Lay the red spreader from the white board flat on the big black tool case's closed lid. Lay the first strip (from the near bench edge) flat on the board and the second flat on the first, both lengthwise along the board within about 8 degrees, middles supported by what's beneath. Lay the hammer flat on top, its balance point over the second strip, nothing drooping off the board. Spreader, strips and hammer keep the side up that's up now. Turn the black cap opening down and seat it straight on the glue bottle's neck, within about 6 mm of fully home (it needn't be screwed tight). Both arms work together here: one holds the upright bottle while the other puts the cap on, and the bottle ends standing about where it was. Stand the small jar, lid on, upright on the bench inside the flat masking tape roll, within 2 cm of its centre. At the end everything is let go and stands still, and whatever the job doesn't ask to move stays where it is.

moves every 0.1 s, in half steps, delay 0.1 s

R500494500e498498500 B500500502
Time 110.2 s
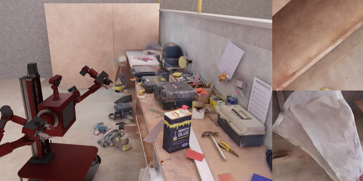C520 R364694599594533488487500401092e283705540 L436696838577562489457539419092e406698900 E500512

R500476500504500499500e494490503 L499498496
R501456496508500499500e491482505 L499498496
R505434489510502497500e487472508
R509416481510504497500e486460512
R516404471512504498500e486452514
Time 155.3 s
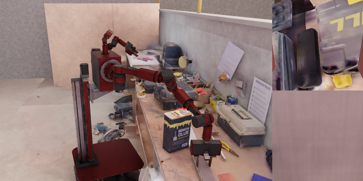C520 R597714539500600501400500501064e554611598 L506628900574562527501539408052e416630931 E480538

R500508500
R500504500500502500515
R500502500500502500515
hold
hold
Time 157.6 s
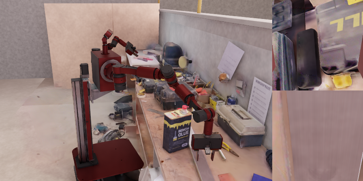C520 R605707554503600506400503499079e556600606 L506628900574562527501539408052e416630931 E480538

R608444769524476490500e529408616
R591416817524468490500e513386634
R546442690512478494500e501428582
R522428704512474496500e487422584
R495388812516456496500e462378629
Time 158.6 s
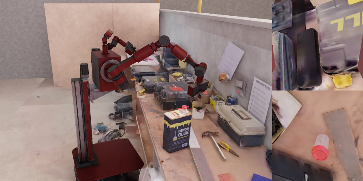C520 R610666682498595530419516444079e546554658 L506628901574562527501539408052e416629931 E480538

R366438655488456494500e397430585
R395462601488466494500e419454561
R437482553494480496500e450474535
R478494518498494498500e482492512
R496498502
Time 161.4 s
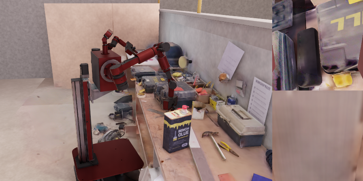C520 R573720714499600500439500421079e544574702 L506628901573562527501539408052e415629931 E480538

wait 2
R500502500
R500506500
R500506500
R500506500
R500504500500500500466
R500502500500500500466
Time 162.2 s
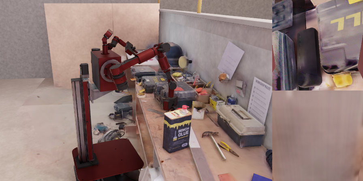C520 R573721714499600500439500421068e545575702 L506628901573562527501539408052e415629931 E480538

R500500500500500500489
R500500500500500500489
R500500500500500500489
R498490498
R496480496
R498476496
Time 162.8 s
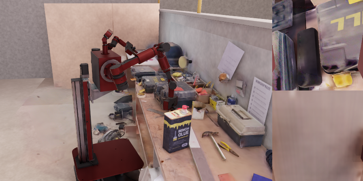C520 R573720714500600500439500421057e544574702 L506628901573562527501539408052e415629931 E480538

R498476496
R496476494
R496476494
R498486498
hold
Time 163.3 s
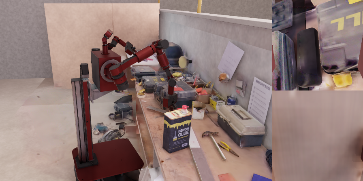C520 R572714713500600500439500421057e542568699 L506628901573562527501539408052e415629931 E480538

hold
hold
R516478470500508500490e504484478
R547426399502530504490e507444424
R560372333508552508490e500408364
R539352317516562510490e484396330
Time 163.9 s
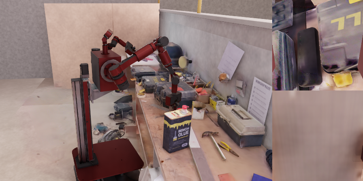C520 R580699693497600503424499435057e541560687 L505628901573562528501539408052e415629931 E480538

R504374346522556512490e472414336
R491422406520536510490e476450388
R496468466510514504490e489482452
R498494496
hold
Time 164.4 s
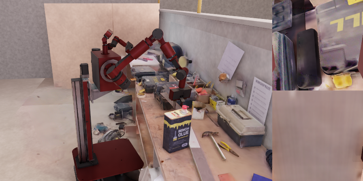C520 R580681670493598516408500460057e537546660 L506628900574562527501539408052e416629931 E480538

hold
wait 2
R506500498e502502500
R522504492502504500490e512510492
R542508482504506498490e524520476
R562514469504506498490e534530462
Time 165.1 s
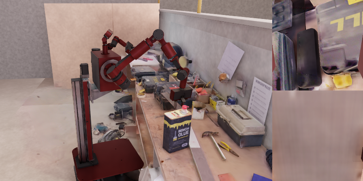C520 R584682668494598518408501461057e541549657 L506628900574562527501539408052e416629931 E480538

R576520455506508498490e544542452
R587524439508512498490e549552442
R593530421506514496490e549560432
R593534399504514496490e547568424
R587536379502516496490e541574418
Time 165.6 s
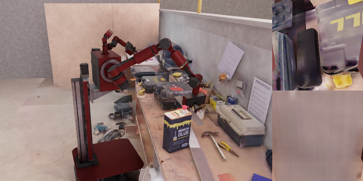C520 R606688652498597523405506470057e551561644 L506628901574562527501539408052e416629931 E480538

R579538359500518494490e535578414
R570538341498518494490e527582412
R554536329494518496490e517582410
R536532318492518496490e507580412
R520524318490516496490e499574416
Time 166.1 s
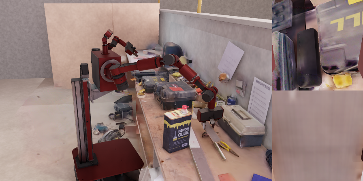C520 R625697611507598520402510485057e558581621 L506628901574562527501539408052e416629931 E480538

R506516322488514498490e491568420
R494508330486512498490e483560426
R484502348486510498490e481548436
R479498372488510498490e479540446
R477494396490508500490e480530456
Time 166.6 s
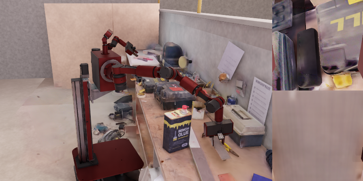C520 R624699564512599507401512496057e555598602 L506628901574562527501539408052e416629931 E480538

R481492424492504500490e484522468
R488496458e492512484
R494500484e496506494
hold
hold
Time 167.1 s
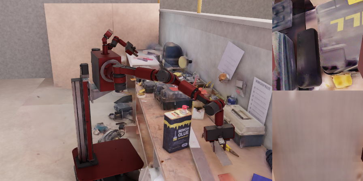C520 R622698553512599503401512498057e551603594 L506628900574562527501539408052e416630931 E480538

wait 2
R450528458498504508490e488512482
R355574383496508520490e465530444
R334574370496508522490e457530437
R413532435498506512490e477514468
R482506488
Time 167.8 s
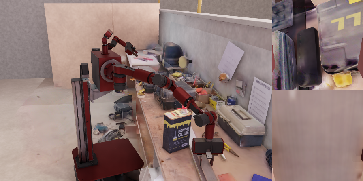C520 R597709534500600500400500502057e547607587 L506628901574562527501539408052e415630931 E480538

hold
hold
hold
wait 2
R500508500
R500518500
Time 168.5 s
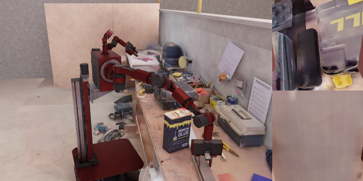C520 R596710533500600500400500502056e545608586 L506628900574562527501539408052e416630931 E480538

R500520500
R498520498
R498512500
R500508500
R500508500
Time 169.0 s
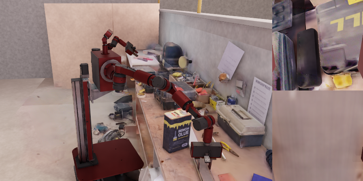C520 R596714534500600501400500503056e546611586 L506628900574562527501539408052e416630931 E480538

R498506500500500500514
R500502500500500500514
hold
hold
hold
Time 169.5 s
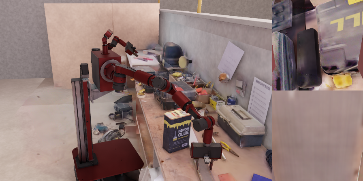C520 R596715534499600501400499503070e546611586 L506628900574562527501539408052e416630931 E480538

hold
R500490500
R500482500
R500478500
R500478500
R502482500500500498476
R502486500500500500476
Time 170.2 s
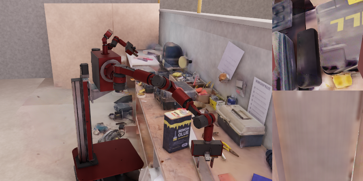C520 R596711533500600500400500502061e546608586 L506628900574562527501539408052e416630931 E480538

R500486500500500500494
R500486500
R500490500
hold
hold
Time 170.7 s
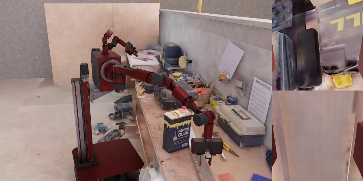C520 R596708534500600500400500502048e546605587 L506628900574562527501539408052e416629931 E480538

hold
R526502532e514496518
R581506615502500500500e545486560
R632502705e571472607
R642492757502496498500e575460634
R614484745502494496500e559458630
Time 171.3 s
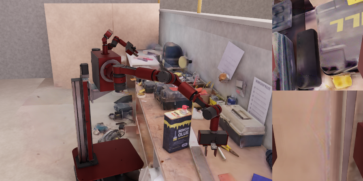C520 R619708571500600502400500503048e555601602 L506628900574562527501539408052e416629931 E480538

R565484665e533470588
R525492566e512490536
R504500512
hold
hold
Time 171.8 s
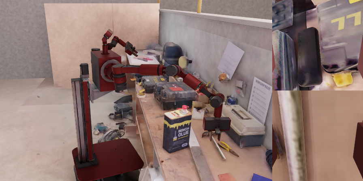C520 R629706594501600502400501501048e563596619 L505628901573562528501539408052e415629931 E480538

hold
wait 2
R521508546498498500500e514512530
R556528639496496500500e535534586
R556534661496494500500e535540596
R523520584e516522548
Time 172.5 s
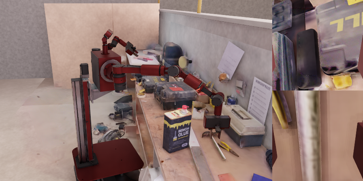C520 R636710615501600500400501499048e566599627 L506628901574562527501539408052e416629931 E480538

R504506516
hold
hold
hold
hold
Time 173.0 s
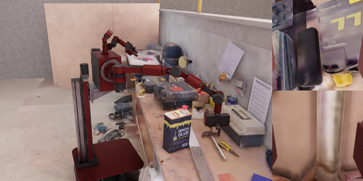C520 R637711618501600500400501498048e568601633 L505628901573562528501539408052e415629931 E480538

hold
R494506508
R490514516502500502500
R490516518
R490516518500502502500
R492518510
R498520502
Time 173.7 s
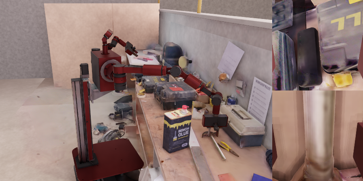C520 R635715621500600500400500499047e568602634 L505628901573562527501539408052e415629931 E480538

R500522500
R500522500
R500516500
R500510500
R500504500500500500460
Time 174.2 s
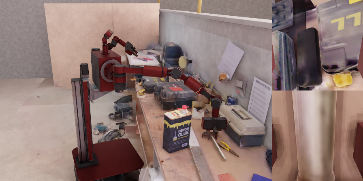C520 R635720621500600500400500499047e569605635 L505628901573562527501539408052e415629931 E480538

R498500500500500500460
R500500500500500500478
R502500500500500500480
R498500500500500500480
R500500500500500500480
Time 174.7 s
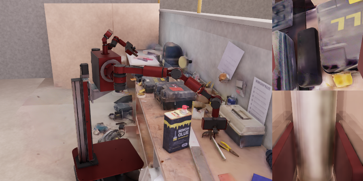C520 R635720621500600500400500499021e569605635 L505628901573562527501539408052e415629931 E480538

R502490500
R500480500
R500476500
R500474500
R500476500
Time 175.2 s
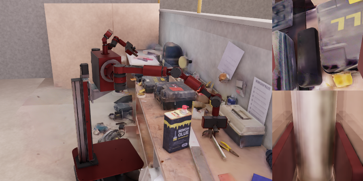C520 R635717621500600500400500499021e569602635 L505628901573562527501539408052e415629931 E480538

R502476502
R502474502
R500474500
R500486500
R502496502
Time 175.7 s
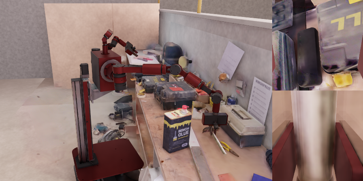C520 R634711620500600500400500500021e568598634 L506628901573562527501539408052e415629931 E480538

hold
hold
hold
R492492464e494490480
R468478372496500498490e479472432
R429468279494502496490e454454379
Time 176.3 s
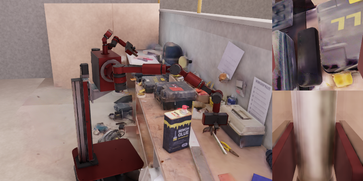C520 R632709610500600499400500498021e564596626 L505628901573562528501539408052e415629931 E480538

R382476240498506498490e430456347
R348496261502506502490e416468347
R351516322506506502490e418484371
R395520399506504502490e443494419
R458510464e476498470
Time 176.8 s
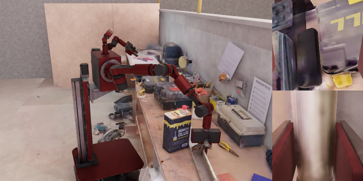C520 R596709555499600500400499503021e548588596 L507628900574562527501539408052e416629931 E480538

R496500496
hold
hold
hold
hold
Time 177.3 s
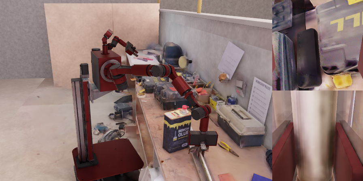C520 R596709555499600501400499502021e546589593 L506628900574562527501539408052e416629931 E480538

hold
R500508500
R500518500
R500520498
R500520498
R500516500
R500512500
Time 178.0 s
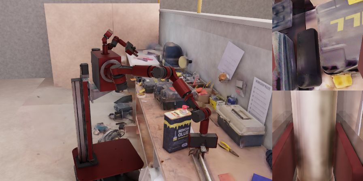C520 R596713555499600501400499502021e547591593 L506628900574562527501539408052e416629931 E480538

R500506500500500500528
R500500500500500500528
R500500500500500500514
hold
hold
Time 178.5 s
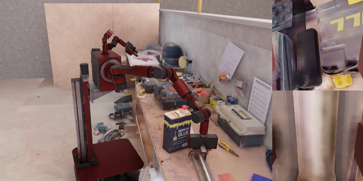C520 R596714555499600501400499502049e548592593 L506628900574562527501539408052e416629931 E480538

hold
R500490500
R498482500
R500478500
R500478500
R502476502500500498520
R500474500500500500520
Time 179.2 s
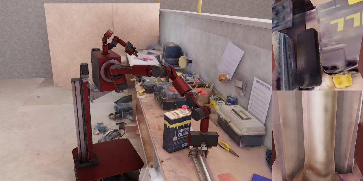C520 R597709555500600500400500502057e546589593 L506628901574562527501539408052e416629931 E480538

R500472500
R500474502
R502472502
R502472500
R500472500
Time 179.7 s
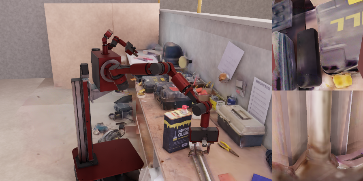C520 R597702555500600500400500502069e544584593 L506628901574562527501539408052e416629931 E480538

R500472500
R500484500
hold
hold
hold
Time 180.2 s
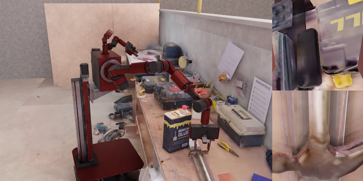C520 R597698555500600500400500502069e542582592 L506628901574562527501539408052e416629930 E480538

B500495496
B499490492
B499485488
B499482487
B499481484
B500481484
B500481484
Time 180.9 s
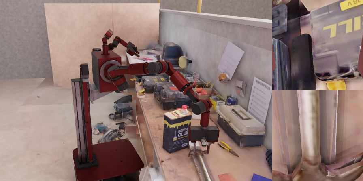C520 R594698547500600500400500504069e540582586 L511628894574562526499539408052e421629927 E480538

B500481484
B500481484
B499481484
B499481484
B499481484
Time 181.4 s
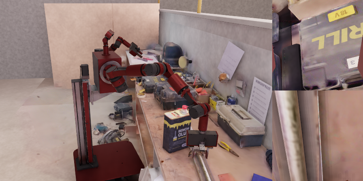C520 R588698535500600500400500508069e536582576 L518628886575562523495539408052e430629921 E480538

B500481484
B500481484
B500481484
B500481484
B500481484
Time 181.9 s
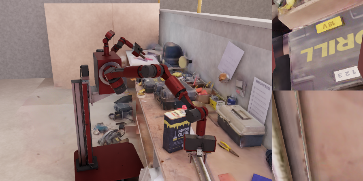C520 R582698522500600500401500512069e532582566 L526628875576562520492539408052e439629914 E480538

B500481484
B499481485
B499481485
B499481484
B500481484
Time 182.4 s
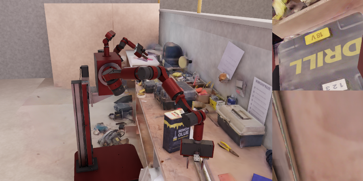C520 R576698511500600500401500516069e527582557 L533628866577562517488539409052e447629908 E480538

B500481484
B500482484
B500482484
B500482484
B500481484
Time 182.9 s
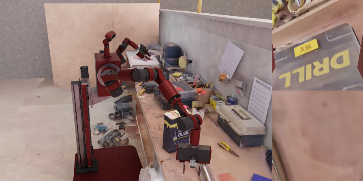C520 R569698500500600500402500519069e522582547 L539628857577562514485539409052e455629902 E480538

B500481484
B499481484
B499481484
B499481484
B500481484
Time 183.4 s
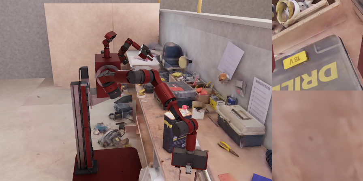C520 R562698490500600500403500523069e517582539 L544628848578562512482539410052e462629896 E480538

B500481485
B500481484
B500481484
B500481484
B500481484
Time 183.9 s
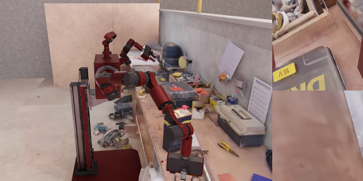C520 R554698479500600500404500526069e511582530 L551628837578562508478539411052e470629888 E480538

B500481484
B500482484
B500482484
B500482485
B500481484
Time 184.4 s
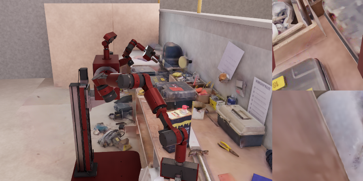C520 R546698469500600500405500530069e505582521 L556628826578562506475539412052e477629881 E480538

B500486489
B500491493
hold
hold
hold
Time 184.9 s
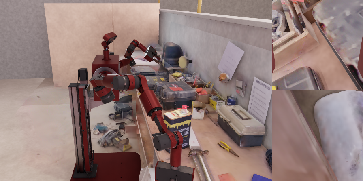C520 R541698463500600500405500532069e501582517 L559628821578562504473539412052e481629877 E482538

hold
hold
E600510
E600510
E554504
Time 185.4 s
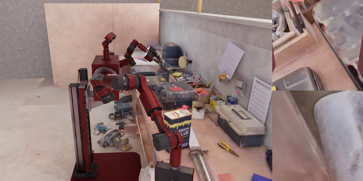C520 R541698463500600500405500532069e501582516 L559628821578562504473539412052e482629876 E491539

E512501
hold
hold
R484522537510506504500e508504502
R441572635539526522500e532524510
R394600741570548541500e557552517
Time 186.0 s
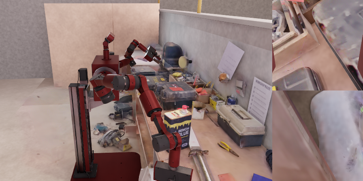C520 R535705477494599514409488540069e504585518 L559628820578562504473539412052e482629876 E500540

R366584794583564556500e569572523
R376540780581570560500e565582525
R409504722566562553500e551576520
R452492630538542536500e529550513
R482496545513516515500e512520505
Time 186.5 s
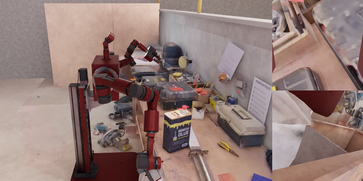C520 R510714538482563575455427551069e517600522 L559628820578562504473539412052e482629876 E500540

R496500508
hold
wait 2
R505498522506504502500e506506504
R514494587521518511500e519526511
R524484659543538524500e533552522
